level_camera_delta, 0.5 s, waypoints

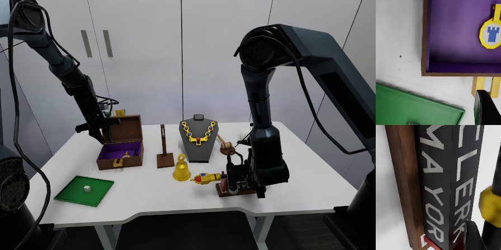R 216 428 443, 17 69 70, -9 -70 71, 32. L -308 367 550, 9 99 13, 97 -11 22, 21. Camera 505, 0 48 88, 100 0 0

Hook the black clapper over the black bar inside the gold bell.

R494473469498499499501 L576582533490512491499
